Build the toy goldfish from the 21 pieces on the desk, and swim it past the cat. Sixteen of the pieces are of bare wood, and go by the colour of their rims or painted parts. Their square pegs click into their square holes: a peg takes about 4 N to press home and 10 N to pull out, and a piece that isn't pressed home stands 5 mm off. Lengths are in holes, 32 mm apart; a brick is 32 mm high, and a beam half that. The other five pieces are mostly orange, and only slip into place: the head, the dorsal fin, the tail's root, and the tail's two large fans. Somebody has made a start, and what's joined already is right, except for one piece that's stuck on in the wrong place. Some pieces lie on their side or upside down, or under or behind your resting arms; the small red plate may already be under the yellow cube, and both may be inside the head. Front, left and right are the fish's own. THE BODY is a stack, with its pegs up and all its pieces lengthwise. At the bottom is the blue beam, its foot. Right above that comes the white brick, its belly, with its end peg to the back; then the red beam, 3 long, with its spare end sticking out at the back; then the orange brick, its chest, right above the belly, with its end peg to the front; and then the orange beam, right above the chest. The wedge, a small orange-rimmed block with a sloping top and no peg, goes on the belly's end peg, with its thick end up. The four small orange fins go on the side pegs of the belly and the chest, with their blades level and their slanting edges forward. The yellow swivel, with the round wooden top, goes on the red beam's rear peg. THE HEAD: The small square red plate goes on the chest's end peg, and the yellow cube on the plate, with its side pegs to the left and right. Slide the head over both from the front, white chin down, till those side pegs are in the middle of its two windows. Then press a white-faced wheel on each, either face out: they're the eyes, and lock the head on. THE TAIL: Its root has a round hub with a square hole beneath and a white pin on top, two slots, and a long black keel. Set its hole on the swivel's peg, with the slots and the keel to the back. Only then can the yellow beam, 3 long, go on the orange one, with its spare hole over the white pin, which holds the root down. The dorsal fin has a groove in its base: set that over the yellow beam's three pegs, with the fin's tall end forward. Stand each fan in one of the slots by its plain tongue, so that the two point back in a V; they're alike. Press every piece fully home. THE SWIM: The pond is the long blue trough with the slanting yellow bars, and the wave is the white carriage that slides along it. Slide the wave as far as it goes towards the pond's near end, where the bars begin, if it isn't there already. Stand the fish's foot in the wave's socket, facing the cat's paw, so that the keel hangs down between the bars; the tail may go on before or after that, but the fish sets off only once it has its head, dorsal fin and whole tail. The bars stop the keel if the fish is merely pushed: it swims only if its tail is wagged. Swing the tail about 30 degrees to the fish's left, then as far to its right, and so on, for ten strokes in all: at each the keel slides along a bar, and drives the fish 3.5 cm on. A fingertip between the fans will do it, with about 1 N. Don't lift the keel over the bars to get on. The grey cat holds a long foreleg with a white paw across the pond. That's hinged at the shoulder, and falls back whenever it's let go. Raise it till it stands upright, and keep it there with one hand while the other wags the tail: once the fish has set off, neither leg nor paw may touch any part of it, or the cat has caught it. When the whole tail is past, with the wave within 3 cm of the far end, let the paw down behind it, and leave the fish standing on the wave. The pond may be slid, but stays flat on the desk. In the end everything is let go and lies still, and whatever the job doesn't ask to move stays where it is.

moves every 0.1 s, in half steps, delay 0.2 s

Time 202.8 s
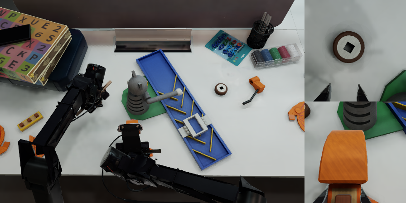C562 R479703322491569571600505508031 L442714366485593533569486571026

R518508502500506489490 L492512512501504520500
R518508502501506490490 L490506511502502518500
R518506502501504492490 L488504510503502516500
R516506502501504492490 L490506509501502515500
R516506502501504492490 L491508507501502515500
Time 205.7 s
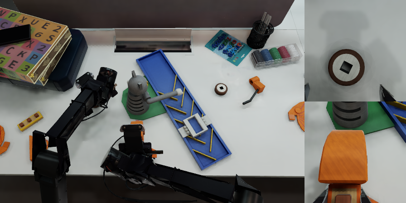C562 R482706323497570571600500504031 L441720371467587537574500567074

R497502501 L492530506498492499500
L493526508
R498502499 L492528510
L495526509
L495524507
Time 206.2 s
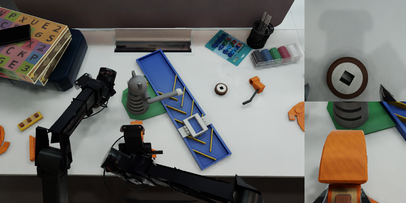C562 R482707323497570571600501504031 L438724373464587535570500572074

R498502499 L498524506
L496524505
L496526505
L499520504
R498502499 L501514503
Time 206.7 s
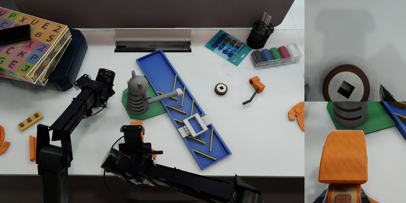C562 R482707323497570571600501504031 L437727374464587535569500572074

R498504499 L504510501
L504510499
L504510499
L504510501
L504510499
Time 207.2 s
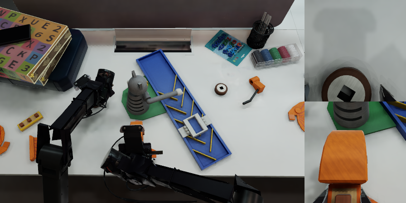C562 R482707323497570572600501504031 L436728375464587535569500572074

L504506499
L502502501
hold
hold
hold
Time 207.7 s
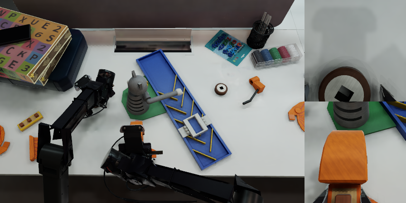C562 R482707323497569572600501504031 L437729375464587534569500572074

L500500500500500500460
L500500500500500500460
L500500500500500500460
L500500500500500500460
L500500500500500500460
L500500500500500500460
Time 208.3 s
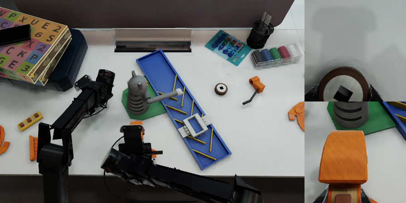C562 R482707323497569572600501504031 L437730375464587534569500572051

L500478500
L498458499
L505444491501502492490
L510438484503502484490
L518456474506504472490
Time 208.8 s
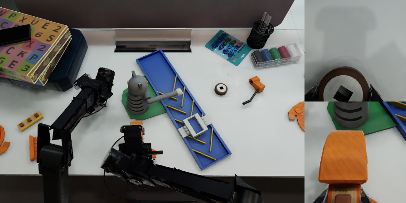C562 R482707323497570572600501504031 L437726374465587534569500572051

L521480465506504466490
L527490467506504460490
L529488472508504458490
L530486475511504457490
L531486473511504457490
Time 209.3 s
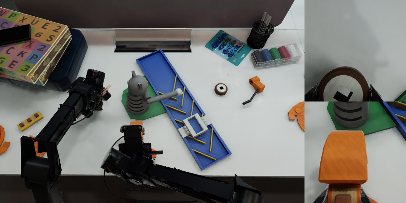C562 R482707323497570572600501504031 L441721367487592536569482570051

L533484473511504457490
L533484473511504457490
L533484473511504457490
L533482473512504455490
L533480473512506455490
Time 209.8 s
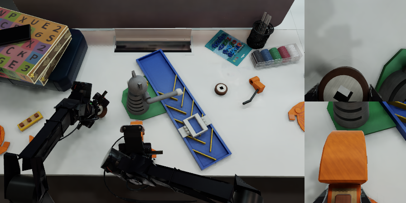C562 R482707323497570572600501504031 L447720358518589542561457567051

L533480473512506455490
L533480473511506457490
L535480472512506455490
L535478474512506455490
L533478473512506455490
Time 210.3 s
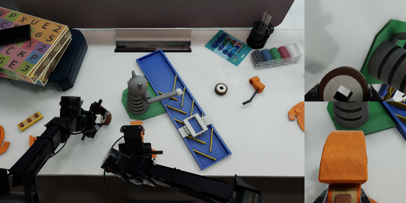C562 R482707323497570572600501504031 L452719351544578545547438563051

L532476471512506455490
L532474469512506455490
L533472467512508455490
L531472467512510455490
L520474480511508470490
